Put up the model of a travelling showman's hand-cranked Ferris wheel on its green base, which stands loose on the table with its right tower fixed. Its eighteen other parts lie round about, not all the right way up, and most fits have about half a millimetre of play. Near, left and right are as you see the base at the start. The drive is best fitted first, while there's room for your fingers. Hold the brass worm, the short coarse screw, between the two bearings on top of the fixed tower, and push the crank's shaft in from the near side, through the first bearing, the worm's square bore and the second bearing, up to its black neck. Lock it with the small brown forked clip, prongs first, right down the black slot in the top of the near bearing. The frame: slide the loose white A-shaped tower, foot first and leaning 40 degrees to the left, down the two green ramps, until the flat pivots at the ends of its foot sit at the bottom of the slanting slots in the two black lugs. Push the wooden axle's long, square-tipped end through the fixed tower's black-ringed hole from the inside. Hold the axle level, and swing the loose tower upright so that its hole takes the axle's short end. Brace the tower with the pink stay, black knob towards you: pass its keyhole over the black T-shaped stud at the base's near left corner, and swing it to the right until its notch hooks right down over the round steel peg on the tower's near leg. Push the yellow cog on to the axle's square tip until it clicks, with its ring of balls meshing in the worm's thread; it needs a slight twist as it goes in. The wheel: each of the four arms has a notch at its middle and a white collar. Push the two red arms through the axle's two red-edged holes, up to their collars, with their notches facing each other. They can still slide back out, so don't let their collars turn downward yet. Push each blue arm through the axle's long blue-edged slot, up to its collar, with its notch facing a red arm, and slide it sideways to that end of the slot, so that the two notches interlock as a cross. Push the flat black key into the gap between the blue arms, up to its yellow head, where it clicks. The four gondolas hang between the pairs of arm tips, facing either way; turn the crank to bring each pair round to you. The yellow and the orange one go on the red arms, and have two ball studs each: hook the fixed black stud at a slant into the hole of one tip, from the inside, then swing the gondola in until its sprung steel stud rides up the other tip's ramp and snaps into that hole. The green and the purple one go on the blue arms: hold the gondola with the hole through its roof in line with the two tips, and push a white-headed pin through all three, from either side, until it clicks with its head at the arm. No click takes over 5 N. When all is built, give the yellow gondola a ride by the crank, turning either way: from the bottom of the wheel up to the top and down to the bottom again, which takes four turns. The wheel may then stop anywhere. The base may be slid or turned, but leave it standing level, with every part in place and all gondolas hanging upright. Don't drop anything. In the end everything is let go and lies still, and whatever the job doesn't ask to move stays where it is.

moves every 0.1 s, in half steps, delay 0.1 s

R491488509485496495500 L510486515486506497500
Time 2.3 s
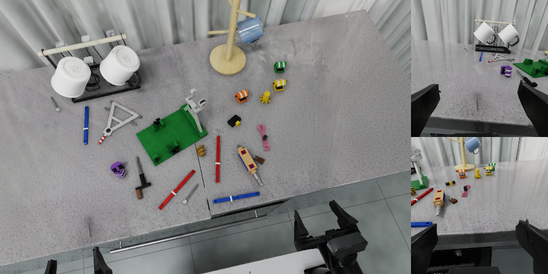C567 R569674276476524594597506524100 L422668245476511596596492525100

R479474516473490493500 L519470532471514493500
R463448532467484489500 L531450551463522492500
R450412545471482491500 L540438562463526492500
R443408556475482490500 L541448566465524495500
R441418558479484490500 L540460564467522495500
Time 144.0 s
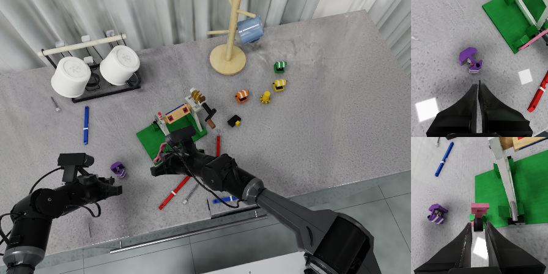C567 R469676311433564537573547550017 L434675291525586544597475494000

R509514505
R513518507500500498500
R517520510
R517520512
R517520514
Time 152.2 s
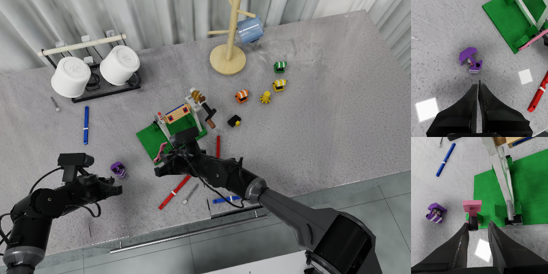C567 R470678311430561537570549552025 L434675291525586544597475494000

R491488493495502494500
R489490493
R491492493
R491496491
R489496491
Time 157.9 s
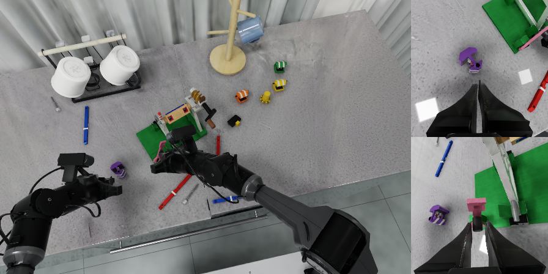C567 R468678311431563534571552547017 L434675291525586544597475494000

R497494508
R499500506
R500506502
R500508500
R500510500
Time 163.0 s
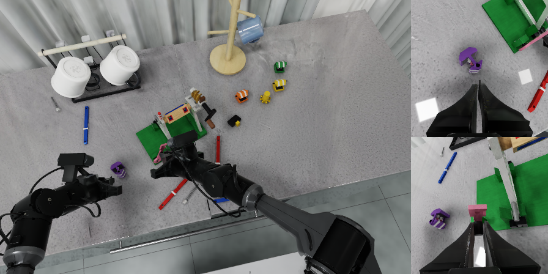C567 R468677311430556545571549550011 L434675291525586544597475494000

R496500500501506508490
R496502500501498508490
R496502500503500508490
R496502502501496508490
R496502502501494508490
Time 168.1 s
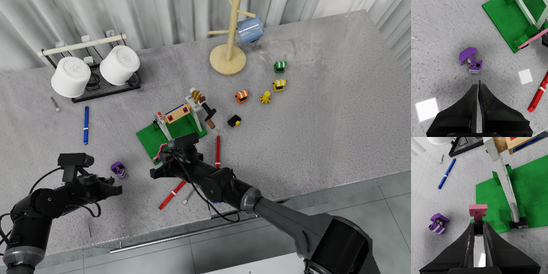C567 R468677311431553548572550548011 L434675291525586544597475494000

R500496502498500504490
R500498502499500506490
R500498502497500508490
R500498502497500508490
R502498502495500511490
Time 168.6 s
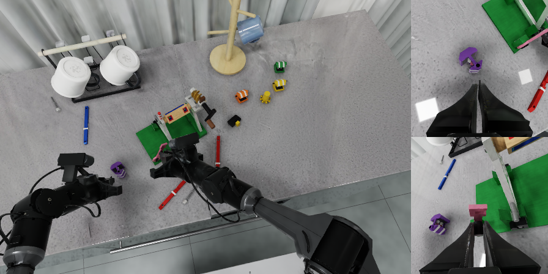C567 R468677311430553549572551547011 L434675291525586544597475494000

R502498504495498511490
R504500504493498513490
R505500506491500513490
R507500507489500515490
R507500507490502517490
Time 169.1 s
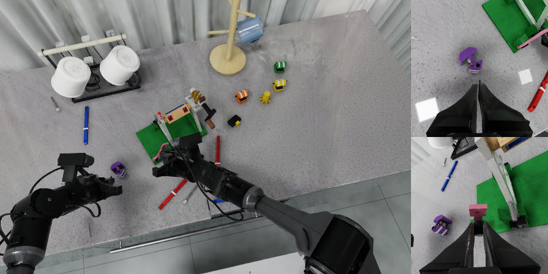C567 R468677312427550547568557546011 L434675291525586544597475494000

R507500507488502517490
R507500507491502513490
R505498508495502507490
R505498506
R505496506
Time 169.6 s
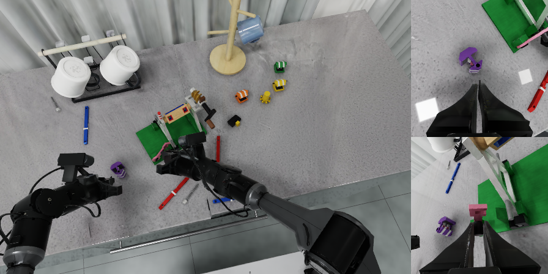C567 R468678312423546545563564543011 L434675291525586544597475494000

R505498506
R505498506
R505498506
R505498506
R502498502500502500514
R500500500502500500505
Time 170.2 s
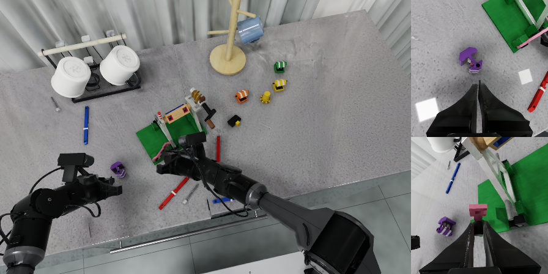C567 R468678312423546545563565542013 L434675291525586544597475494000

R504506502504500496500
R506514497507500489500
R508518497509500485500
R512522497508500481500
R509528493508500479500
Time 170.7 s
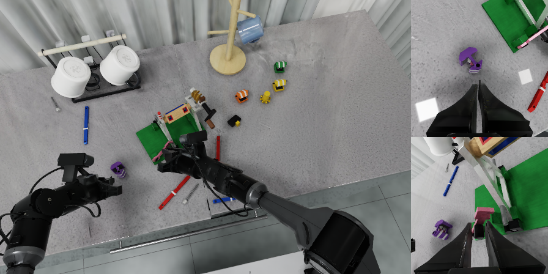C567 R470678314425546547565562544017 L434675291525586544597475494000

R507530491508498479500
R505526489506498483500
R505528489504498483500
R507534491506498481500
R507536489504496482500
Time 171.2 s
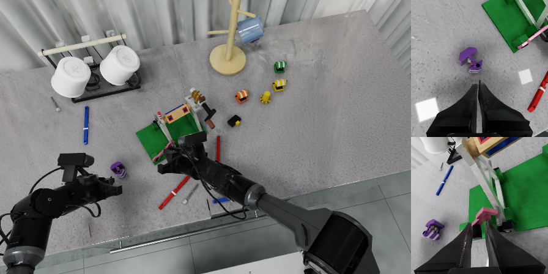C567 R471679315428548551569555546017 L434675291525586544597475494000

R507534489502496484500
R507534489501496486500
R507534489499494486500
R507534489499494486500
R507534489499496486500
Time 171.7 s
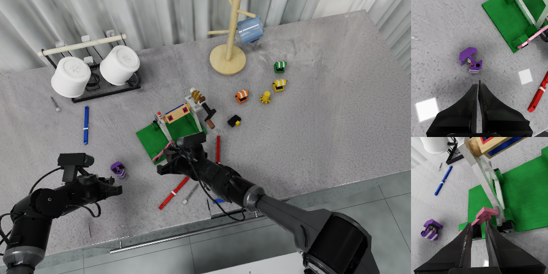C567 R471679315429548552570553547017 L434675291525586544597475494000

R505532489499496486500
R505530489497496488500
R505528491495498490500
R505528491495498490500
R505528491495498490500
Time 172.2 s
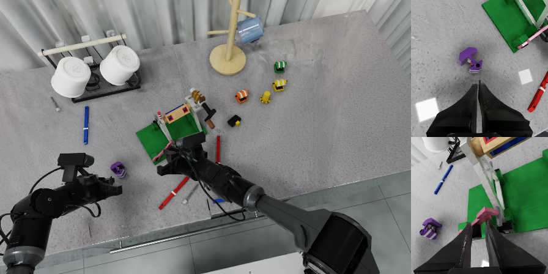C567 R471679315429548552571552549017 L434675291525586544597475494000

R505528489495498490500
R503508494498500498500
R502490498502502504500
R501496490494500505500
R500502482488496505500
R500506482488496503500
R502510482492496499500
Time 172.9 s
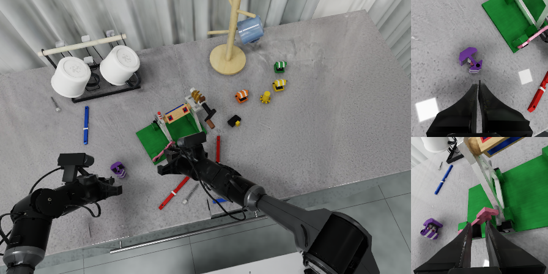C567 R471680315428548551570554547017 L434675291525586544597475494000

R503512486497498494500
R505516487499498490500
R507522487503498488500
R507526489503500486500
R507526489501500488500
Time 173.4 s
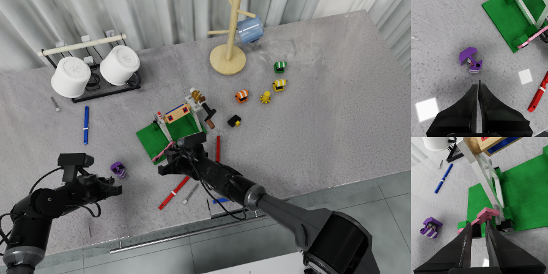C567 R471680315429548551570553548017 L434675291525586544597475494000

R507526487497498490500
R507524487495498490500
R507524487495498492500
R507524487495498492500
R507526487495498492500
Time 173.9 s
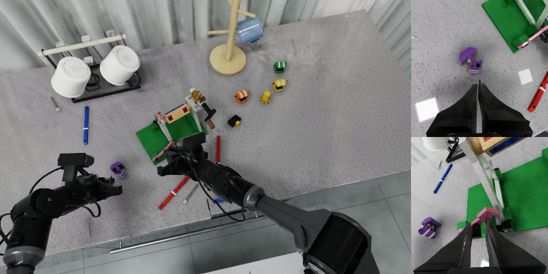C567 R471680315429548552571551549017 L434675291525586544597475494000

R507524489495498492500
R507522489495498492500
R502504496498500498506
R498488504502502504506
R496482502501502508500
R492468503499500514500
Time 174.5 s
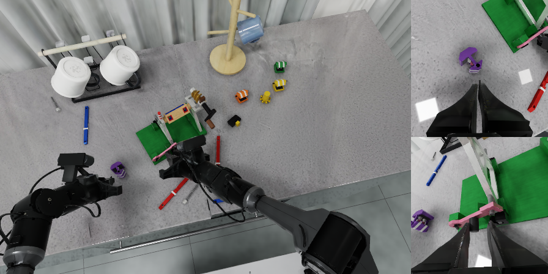C567 R472684314431553550573548549022 L434675291525586544597475494000

R492472499493500515500
R494472497493500515500
R492468503495502515500
R492464505499502514500
R493462509501504514500
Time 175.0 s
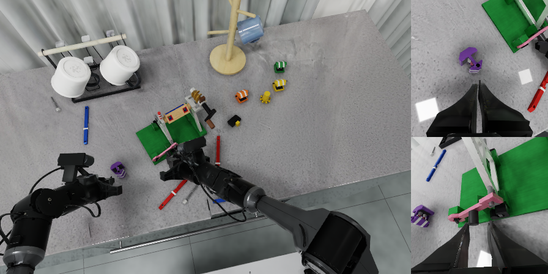C567 R472686312430555547572551548023 L434675291525586544597475494000

R493462511501504514500
R493460511503502514500
R493460511503504514500
R493462509503502512500
R493464509503502510500
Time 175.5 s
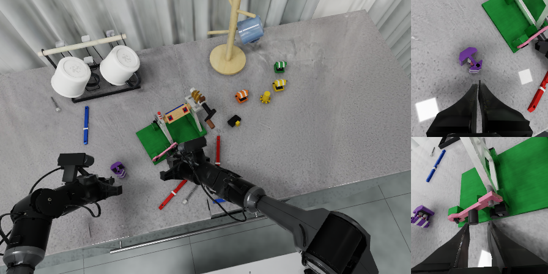C567 R472685312430555547572552546023 L434675291525586544597475494000

R493468507503502510500
R492474505505500508500
R492482501505498506500
R494490499
R496496498
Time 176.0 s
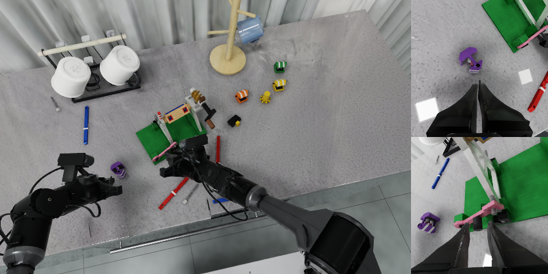C567 R472682313429551548570554546023 L434675291525586544597475494000

hold
hold
hold
R498500498500500498516 L515474509504498504500
R498500498500500498516 L528450517507494505500
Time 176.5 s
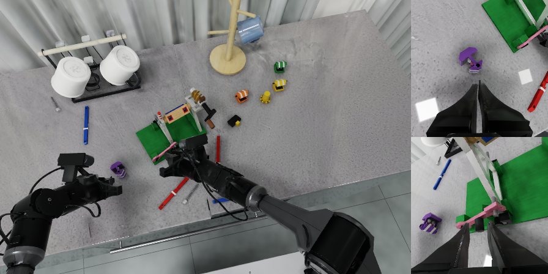C567 R472681313428550548570555546027 L434675291525586544597475494000

R500502498500500498508 L539430524511492507500
R513498489 L543418528515490509500
R526490481 L547418526515490511500
R534486475 L547420526513490511500
R544490476 L547422530515490513500
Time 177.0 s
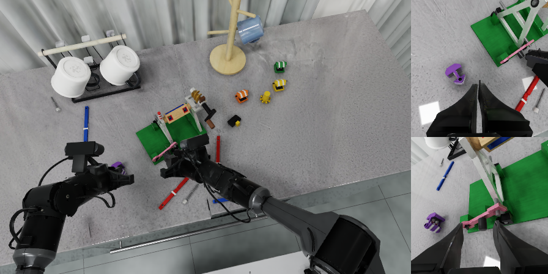C567 R473678312428549549569554548038 L442664296518585549598480498000

R550494479495504494500 L547422534517488512500
R555498483495506494500 L546428536517488514500
R570506495497510488500 L546436542517486514500
R583514506496512482500 L549438546518486516500
R590520513496516480500 L547440550518486516500
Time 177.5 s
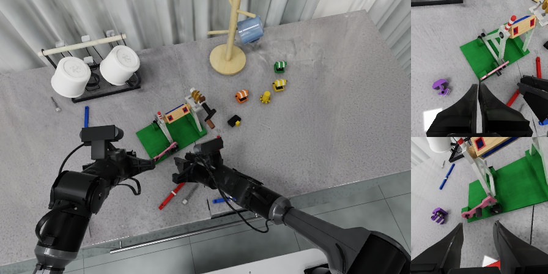C567 R483673308430550551571553547038 L454651302508582557599487504000

R592524519494518478500 L547442552520486516500
R593526523496518476500 L546444556522486518500
R595528525494520476500 L546444558524486518500
R593530529494520476500 L526454540520490516500
R592530533494522476500 L502462522515494513500
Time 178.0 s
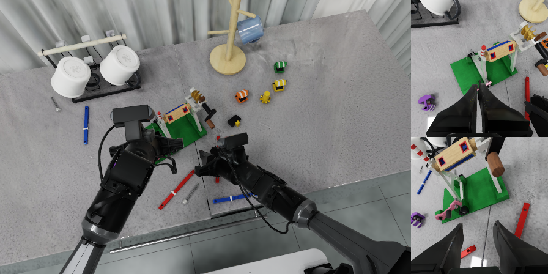C567 R501672313441557558581545538038 L467645312497578563599495512000

R592532535494522476500 L487466511513496509500
R590532541492524477500 L485464508513498509500
R589532546492524477500 L485464508513498507500
R587532550492524475500 L485464508513498509500
R582528556494524475500 L487470507511498507500
